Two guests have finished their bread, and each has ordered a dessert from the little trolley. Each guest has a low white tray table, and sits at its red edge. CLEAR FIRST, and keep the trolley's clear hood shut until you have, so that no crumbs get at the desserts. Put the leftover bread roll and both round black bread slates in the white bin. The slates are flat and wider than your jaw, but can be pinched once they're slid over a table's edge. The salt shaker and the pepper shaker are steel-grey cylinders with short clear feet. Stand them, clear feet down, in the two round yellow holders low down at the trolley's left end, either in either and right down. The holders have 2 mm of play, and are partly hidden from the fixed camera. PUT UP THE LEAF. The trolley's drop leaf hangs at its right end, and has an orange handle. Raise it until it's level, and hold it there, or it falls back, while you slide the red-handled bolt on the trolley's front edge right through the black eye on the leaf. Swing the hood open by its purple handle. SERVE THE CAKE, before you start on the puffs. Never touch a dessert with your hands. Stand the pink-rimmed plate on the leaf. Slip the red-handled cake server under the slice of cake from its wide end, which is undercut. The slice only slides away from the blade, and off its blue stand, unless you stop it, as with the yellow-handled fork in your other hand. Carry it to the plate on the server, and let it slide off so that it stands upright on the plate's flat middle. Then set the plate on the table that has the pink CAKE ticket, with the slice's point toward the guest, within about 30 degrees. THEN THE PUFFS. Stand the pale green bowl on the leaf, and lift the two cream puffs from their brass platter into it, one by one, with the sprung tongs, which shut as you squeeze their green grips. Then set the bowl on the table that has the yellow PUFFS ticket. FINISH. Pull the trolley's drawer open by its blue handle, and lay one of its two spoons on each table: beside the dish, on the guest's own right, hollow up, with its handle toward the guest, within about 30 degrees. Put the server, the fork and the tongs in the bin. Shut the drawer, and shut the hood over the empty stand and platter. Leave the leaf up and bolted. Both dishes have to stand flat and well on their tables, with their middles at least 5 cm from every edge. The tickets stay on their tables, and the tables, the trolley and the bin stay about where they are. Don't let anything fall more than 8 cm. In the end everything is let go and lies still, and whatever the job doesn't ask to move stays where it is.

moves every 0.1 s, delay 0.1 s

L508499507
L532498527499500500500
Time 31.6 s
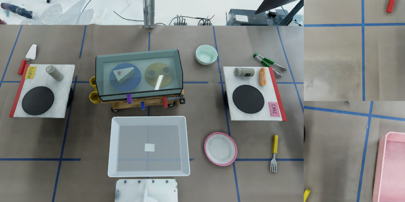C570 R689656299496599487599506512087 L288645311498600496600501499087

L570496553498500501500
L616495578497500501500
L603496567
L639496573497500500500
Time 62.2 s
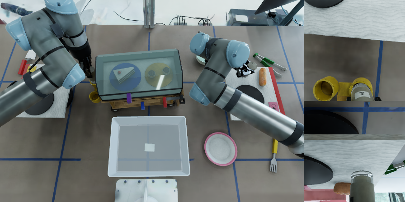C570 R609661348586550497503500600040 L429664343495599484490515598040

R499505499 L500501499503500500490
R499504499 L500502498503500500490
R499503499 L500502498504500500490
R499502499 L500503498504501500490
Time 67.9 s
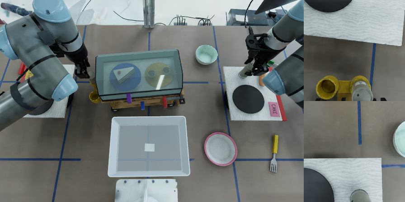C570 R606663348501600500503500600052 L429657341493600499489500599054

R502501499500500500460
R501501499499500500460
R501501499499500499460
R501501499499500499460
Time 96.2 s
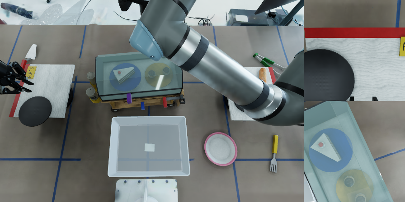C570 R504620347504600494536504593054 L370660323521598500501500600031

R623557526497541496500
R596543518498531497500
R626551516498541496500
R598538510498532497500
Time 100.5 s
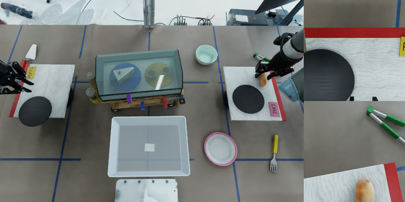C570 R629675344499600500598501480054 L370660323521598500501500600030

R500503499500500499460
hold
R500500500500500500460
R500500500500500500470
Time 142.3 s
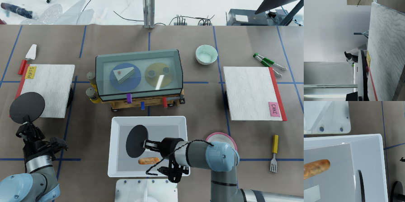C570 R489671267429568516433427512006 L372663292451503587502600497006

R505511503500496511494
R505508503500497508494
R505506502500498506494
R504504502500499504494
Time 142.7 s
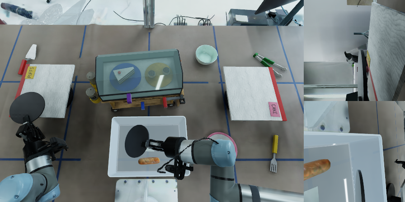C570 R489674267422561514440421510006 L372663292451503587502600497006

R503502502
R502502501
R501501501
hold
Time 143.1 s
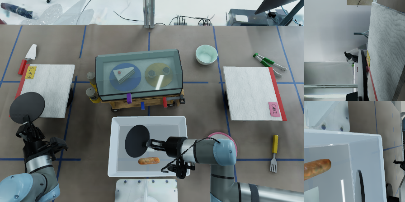C570 R490675267420559513442419510006 L372663292451503587502600497006

hold
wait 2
R500506501
R500512500
R500517500
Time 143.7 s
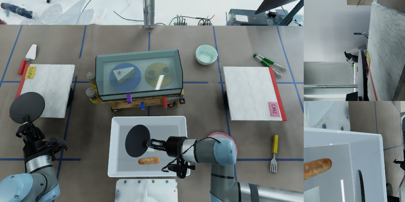C570 R490675268420559513442419510006 L372663292451503587502600497006

R499520500
R499523500
R499524499
R499522499
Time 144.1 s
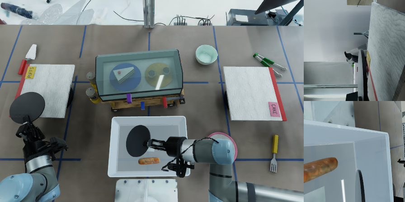C570 R491680268420559513442419510006 L372663292451503587502600497006

R499516498
R499510498
R498506498500499500540
R499503498500499500540
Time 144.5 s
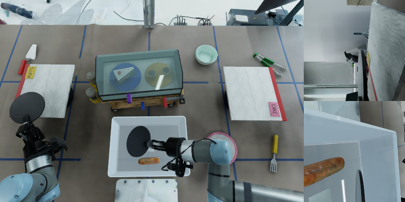C570 R491684268420559513442419510006 L372663292451503587502600497006

R499502498500499500540
R499501498500500500540
R499500499500500500540
R499499499500500500539
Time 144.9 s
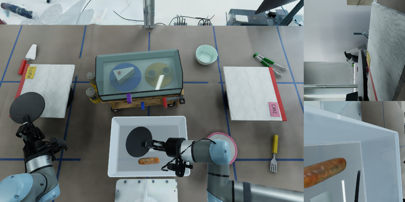C570 R490685268420559513442419510038 L372663292451503587502600497006

R499499500500500500524
R500499501500500500524
R500499501500500500518
R500499501500500500505
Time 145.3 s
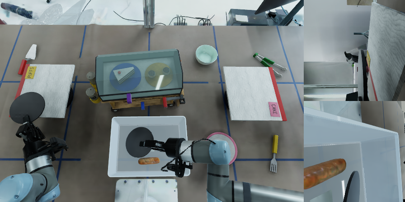C570 R490685267420559513442419510067 L372663292451503587502600497006

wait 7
R504496499
R507491498
R511487498
R514484497
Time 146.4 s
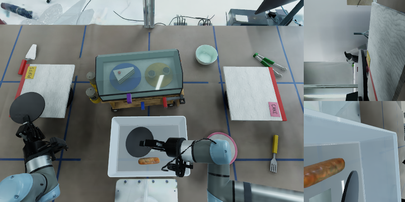C570 R491684268420559513442419510070 L372663292451503587502600497006

R515482497
R516481497
R514483498
R511482498
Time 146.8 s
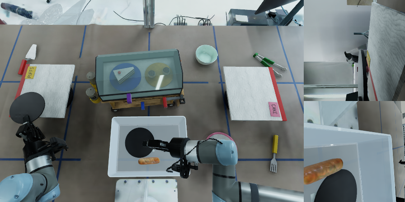C570 R494680267420559513442419510070 L372663292451503587502600497006

R507481499
R505479499
R503477499
R503476500
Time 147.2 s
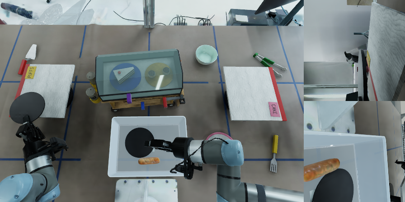C570 R496675267420559513442419509070 L372663292451503587502600497006

R503476500
R502479500
R502485500
R501491500
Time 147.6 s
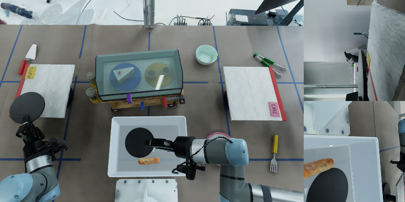C570 R496669267420559513442419509070 L372663292451503587502600497006

R501495499
R501498499
hold
hold
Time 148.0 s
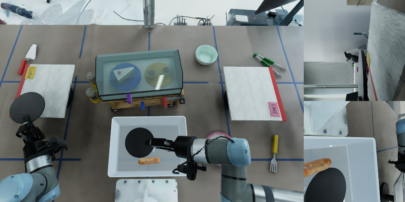C570 R497667267420559513442419509070 L372663292451503587502600497006

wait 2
R505501507499501499500
R518501525495503498500
R539500550489506496500
R564496576483510494500
R588491594477514492500
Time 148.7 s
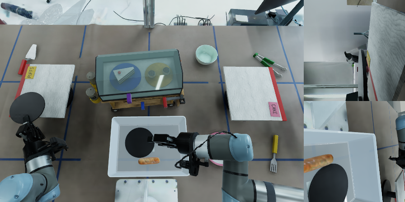C570 R501667272421560512441420514070 L372663292451503587502600497006

R576492577481513493500
R588486579479515493500
R593481573478516493500
R594477567478516494500
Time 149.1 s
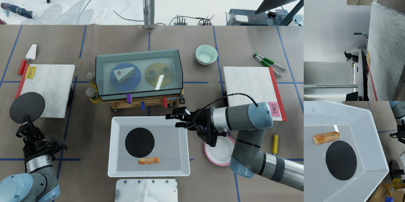C570 R520665291426567510439428534070 L372663292451503587502600497006

R581479553482514495500
R557484536487510496500
R535490521492506498500
R519495511496503499500
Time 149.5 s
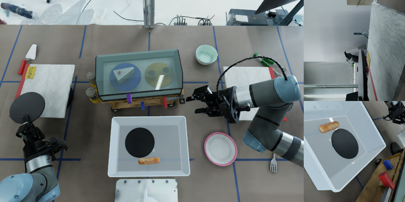C570 R539660305430571507441437551070 L372663292451503587502600497006

R510498506
R505499503
R503500502
hold
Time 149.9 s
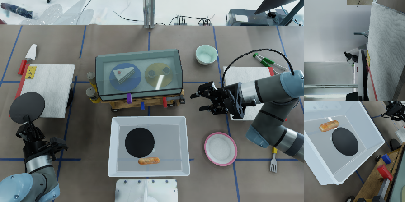C570 R542659307431572507442439554070 L372663292451503587502600497006

hold
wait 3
R499502503499501499500
R498510514495504499500
R497520531489509497500
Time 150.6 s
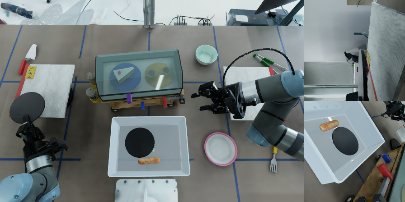C570 R543660307431572507442439554070 L372663292451503587502600497006

R496529552483515496500
R495535572477520494500
R495536589472525493500
R495532602468529493500
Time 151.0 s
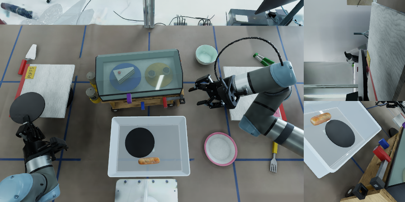C570 R542666318434575505447448567070 L372663292451503587502600497006

R496522609466532493500
R497510610465533493500
R498498604466532494500
R499489594469530495500
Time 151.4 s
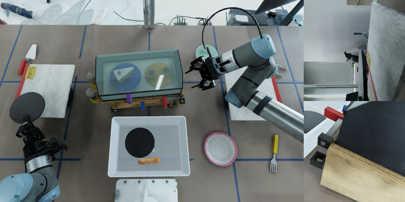C570 R541673343439579500464473589070 L372663292451503587502600497006

R499484578474526496500
R499483558481519497500
R499487538487513498500
R499491522493507499500
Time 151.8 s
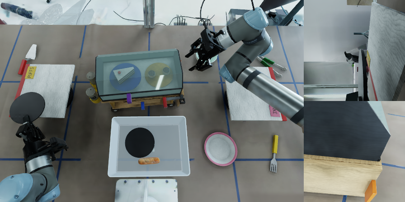C570 R541671362441581495484495599070 L372663292451503587502600497006

R499494512496504499500
R500497506
R499498503
R499498501
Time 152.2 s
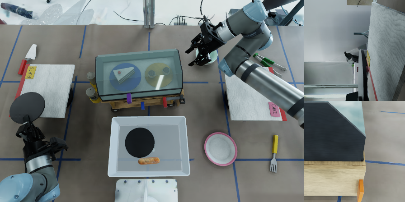C570 R541669366442581494489500599070 L372663292451503587502600497006

hold
hold
hold
hold
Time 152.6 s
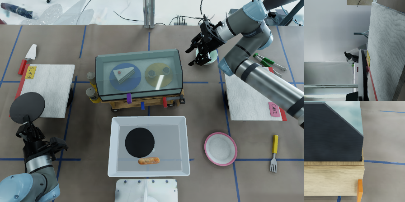C570 R541669366442581494490501599070 L372663292451503587502600497006

hold
hold
hold
hold
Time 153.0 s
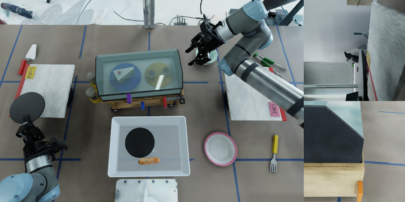C570 R541668366442581494489500599070 L372663292451503587502600497006

hold
L501498499500499497495
L505495495500495488495
L512489489500490474495
L522483482499483458495
L535477474497477443495
L552470466494472430495
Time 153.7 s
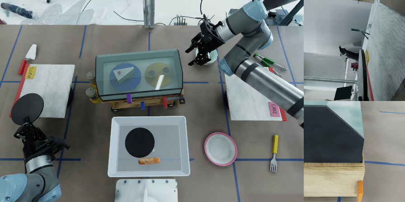C570 R541669366442581494489500599070 L374661290447513584520598498006

L570461458489470421495
L587448452485469415495
L599433448481472414495
L580443460484480434495
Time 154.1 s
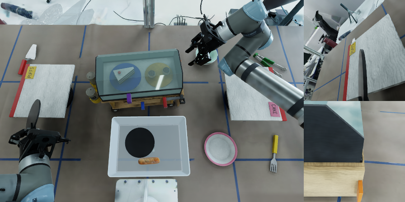C570 R541669366442581494489500599070 L391651279452558565579561505006

L581432460482484438495
L575426463483487444495
L569423465483490449495
L556432471486493459495
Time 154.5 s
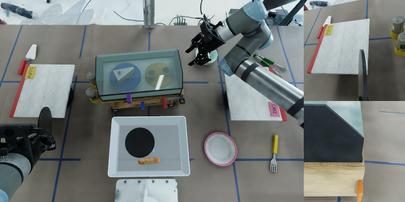C570 R541669366442581494489500599070 L410636269481585549598515511006

L538451480490496472495
L523469488494498483495
L512483494497499491495
L506491498499499496495
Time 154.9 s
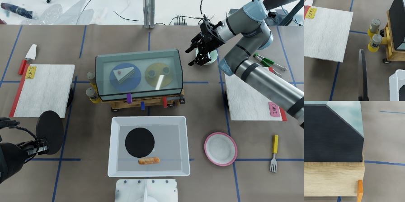C570 R541669366442581494489500599070 L419625265499591542599495514006

L502495499
L501497500
hold
hold
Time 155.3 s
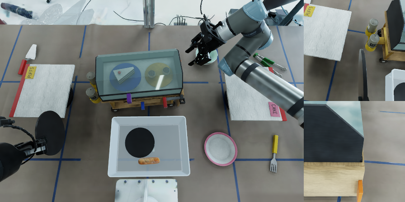C570 R541669366442581494489500599070 L420623264501591542599492515006

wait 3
L502502500
L507506499499500498495
L516512499499500496495
L526519498498500494495
L537527497497499491495
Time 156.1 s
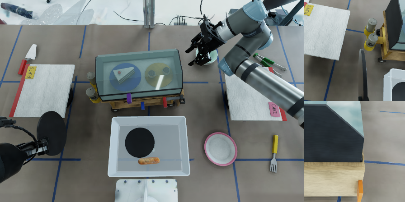C570 R541669366442581494489500599070 L421624264502591541598491515006

L547534497496499489495
L557540497495499487495
L566545497495500484495
L573549498494500482495
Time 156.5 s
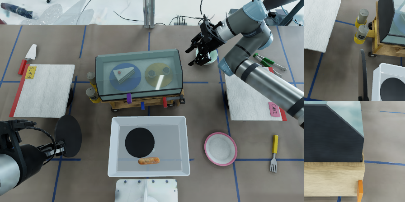C570 R541669366442581494489500599070 L434633263511592538597481516006

L578552499494501481495
L581553500494501479495
L582554502494502478495
L582553503494502477495
